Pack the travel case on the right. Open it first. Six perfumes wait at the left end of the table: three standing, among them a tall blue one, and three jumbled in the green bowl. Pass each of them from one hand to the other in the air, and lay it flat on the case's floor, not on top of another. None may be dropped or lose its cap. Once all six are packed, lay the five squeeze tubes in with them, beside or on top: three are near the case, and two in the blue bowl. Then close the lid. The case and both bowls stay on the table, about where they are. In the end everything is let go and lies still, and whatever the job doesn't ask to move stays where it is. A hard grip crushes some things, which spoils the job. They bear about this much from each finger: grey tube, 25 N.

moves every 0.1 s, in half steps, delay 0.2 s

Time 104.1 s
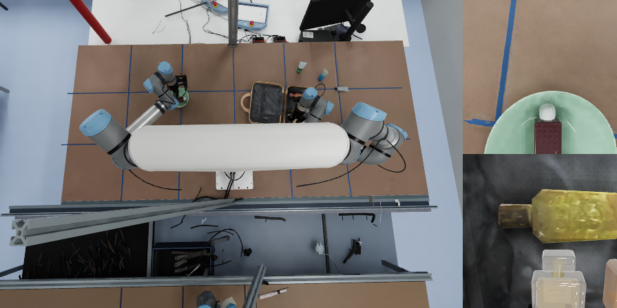C579 R611899383497596472599500488032 L404884432501600494513494401050

R502514501 L504508500
R500508500 L504504502
hold
hold
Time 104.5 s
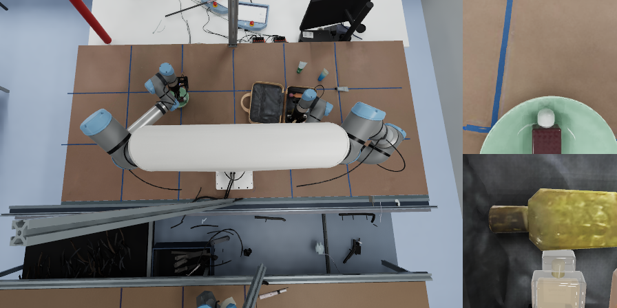C579 R611902383497596472599500488032 L405886431501600493513493401050

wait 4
L499516497
L499534497
L500554496
L498568495
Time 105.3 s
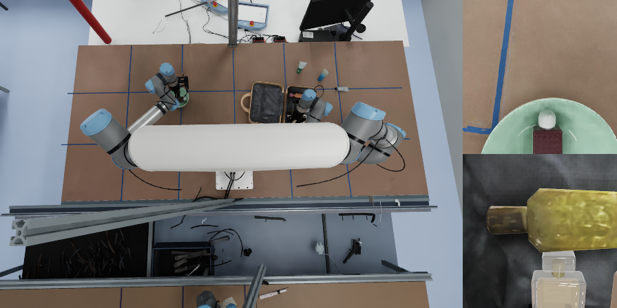C579 R611903383497596472599500487032 L405887432501600494512494401050

L498570495
L498566495
L500558496
L500552496
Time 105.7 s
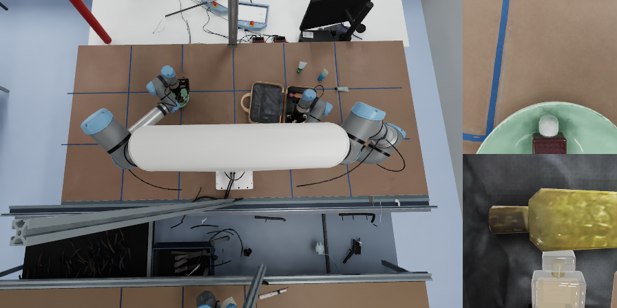C579 R611902383497596472599500487032 L405893431501600494513494401050

L500538496
L499524497
L499514497
L500508500
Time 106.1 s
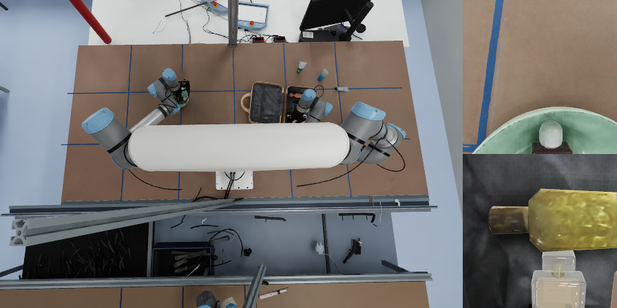C579 R611902383497596472599500487032 L405900431501600494513494401050

hold
hold
hold
R502500501500500500514 L500500500500500500460
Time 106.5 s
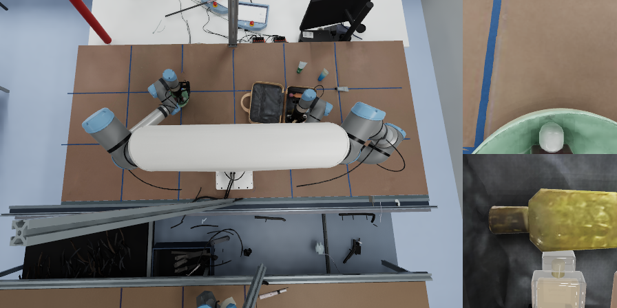C579 R611902383497596472599500487032 L405901431501600494513494401050

R502500501500500500508 L500498500500500500460
R500500500500500500508 L500498500500500500460
R500500500500500500508
R500500500500500500508 L500498500500500500460
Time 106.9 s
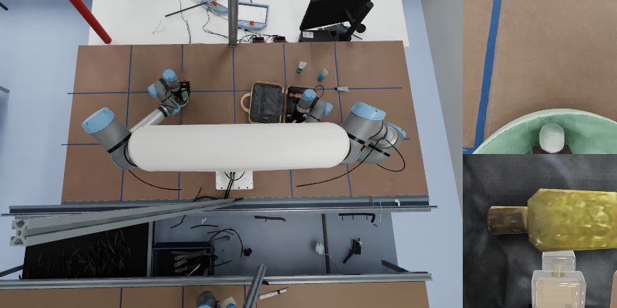C579 R611902383497596472599500487032 L405901431501600494513494401040

L500498500500500500461
L500498500500500500461
hold
hold
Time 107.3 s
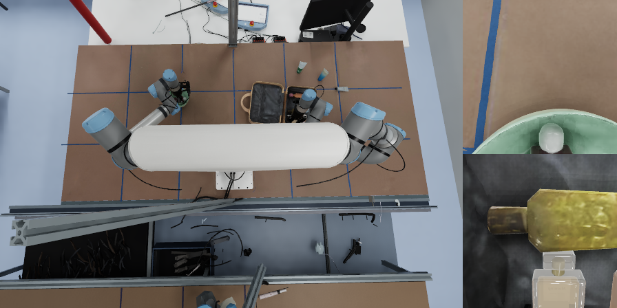C579 R611902383497596472599500487039 L405901431501600494513494401039

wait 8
R500476500 L498474499
R500452500 L500446500
R494408503503498504500 L504404500
R486374506505496507500 L510372498499498497490
R457372520516484525500 L561368496496494478490
R430380533527474539500 L610372493494490460490
R408394546535464553500 L657386491490486442490
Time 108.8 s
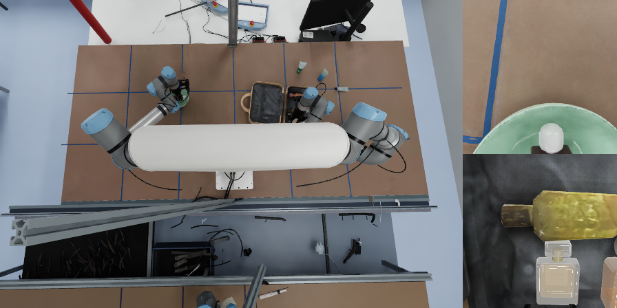C579 R610891384495596473599502489039 L406889431502600493513493401039

R390404553540458562500 L689394490488484433490
R384410556542456565500 L705398489488484425490
R381412557544454566500 L711402487486482424490
R381414557546454567500 L707404486488484425490
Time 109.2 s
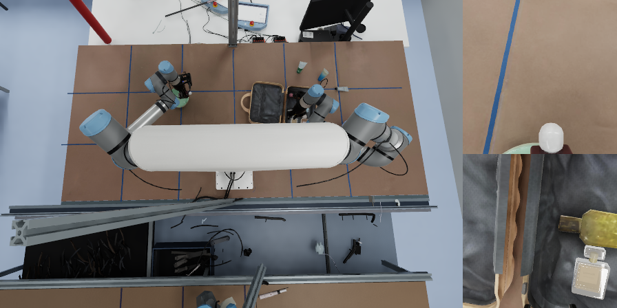C579 R599879390477596485597524505039 L425876430526596491517486402039

R379414558545454569500 L701408484487484427490
R379412558547454570500 L697410483487484427490
R379412558545454569500 L696414480486486429490
R380412556545454569500 L701412480485484426490
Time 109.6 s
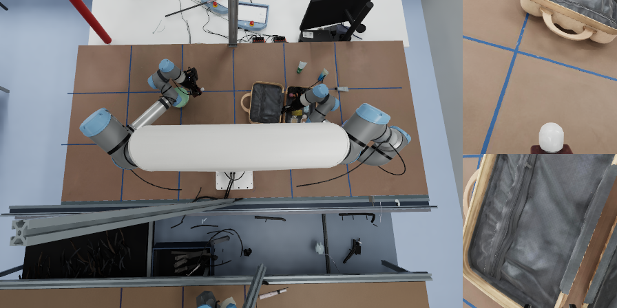C579 R584869397452588496583547529039 L450864430555583490518477404039

R382412555545454569500 L705410480486484424490
R382412555545454569500 L710406480485484422490
R382412555545454569500 L712404481486484420490
R382412555545454569500 L714402480484484419490
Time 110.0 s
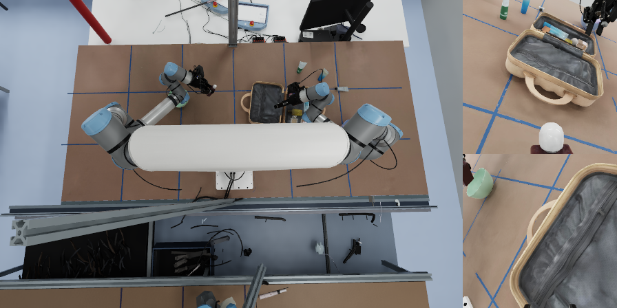C579 R571860403432573499563559551039 L471855429575565491517468407039

R382412555545454569500 L716400481484484419490
R386414553546454567500 L712402481485484422490
R390416550545456565500 L706402483485484422490
R407428543538462556500 L678416486487486434490
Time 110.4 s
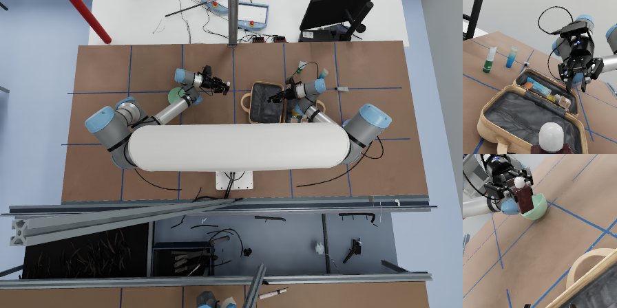C579 R555849411412548495529561574039 L500843427594533495510458410039

R422440536530470545500 L648428486489488444490
R447458524520480531500 L601450488491492461490
R467474514512488520500 L564470491494494477490
R482484508506492510500 L538484493496498486490
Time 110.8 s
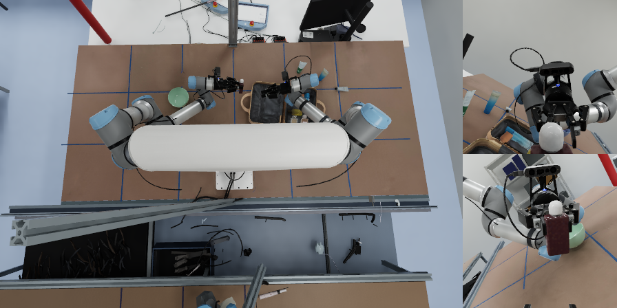C579 R544841416405529487504553585039 L520833426600507500503452412039

R491492504503496506500 L521492495498498492490
R494494503 L512496495
R497496501 L509498496
L507500495
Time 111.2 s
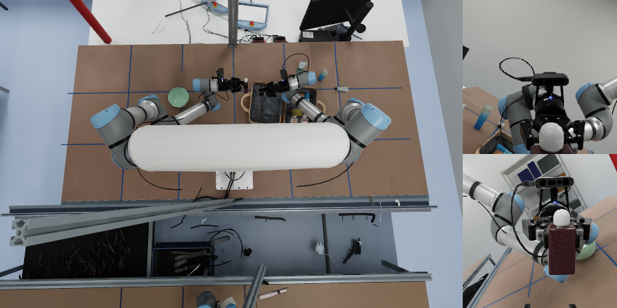C579 R542839417404525485499550586039 L524831426600501501502451413039

L505500496
hold
hold
hold
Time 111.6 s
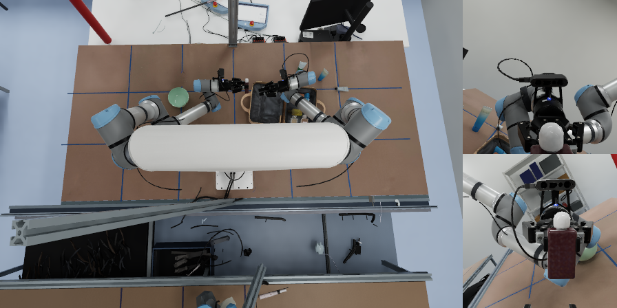C579 R542839417404524485499550587039 L525831425600500502501450413039

hold
hold
hold
L496502503
L496502503
L496502503
L498500504
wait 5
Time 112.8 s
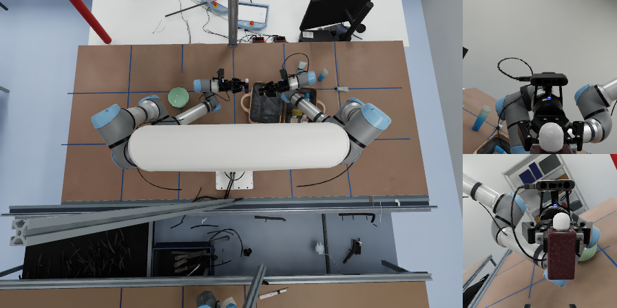C579 R542839417404524485499550586039 L524831425600500502502450413039

hold
R483496511501498498513
R468490522499498497513
R442484533499496497513
R424480541499494497513
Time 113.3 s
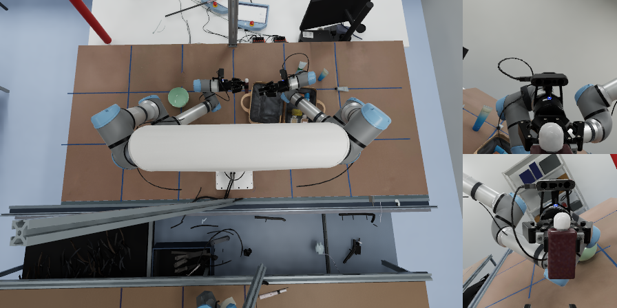C579 R541839417404525484499550587039 L524831425600500502502450413039

R414488529499496497506
R411498518
R419506507
R426512495
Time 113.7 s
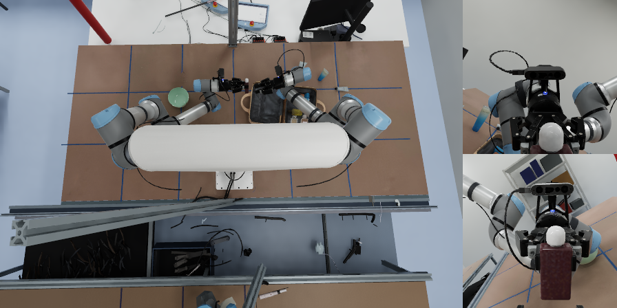C579 R533837422405526483498550587053 L524831425600500502501450413039

R436512493
R444512491
R459510492
R472508494
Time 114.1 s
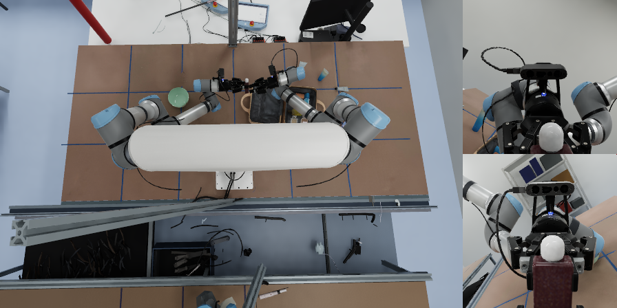C579 R525838422405526482498550587053 L524831425600500502501450413039

R482504495
R490502497
R494502499
R495500497
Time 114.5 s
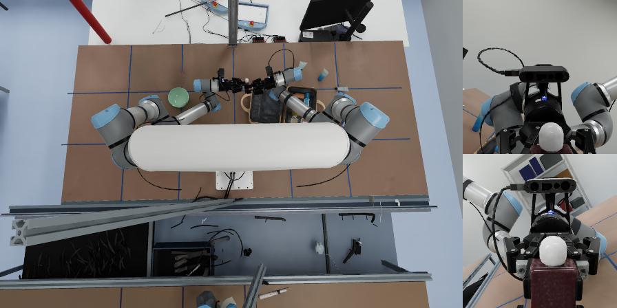C579 R522839421405526482498550587053 L525831425600500502501450413039

R496500498
hold
hold
hold
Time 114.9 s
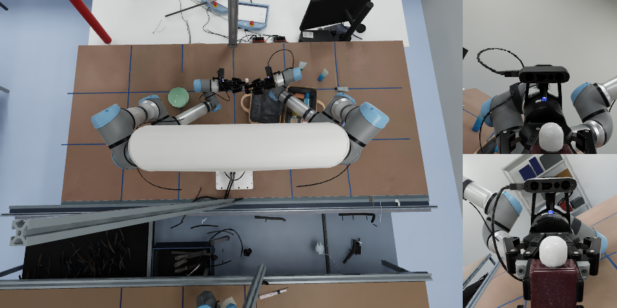C579 R521839421405526482498550586053 L525831425600500502501450413039

R500500500500498500460
R500500500500498500460
R500500500500498500460
hold
